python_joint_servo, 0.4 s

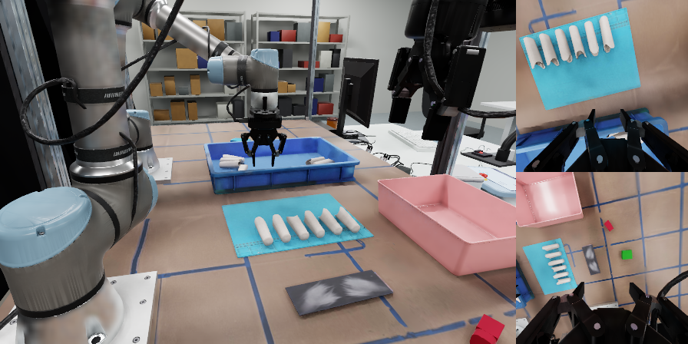R joints 65 -89 86 -83 -91 -13, 496 -461 350, -7 1 -100, -21 -98 0, 87. L joints -114 -100 -110 -59 90 78, 419 44 129, 0 -1 -100, -98 21 0, 52. Camera 213 -791 448, 20 90 -37, 98 -22 1
right.servo_j([1.137, -1.553, 1.496, -1.456, -1.583, -0.228])
right.gripper.move(0.087)
left.servo_j([-1.984, -1.753, -1.921, -1.028, 1.566, 1.366])
left.gripper.move(0.052)

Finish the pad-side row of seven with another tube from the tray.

left.servo_j([-1.625, -1.551, -2.186, -0.967, 1.574, 1.834])
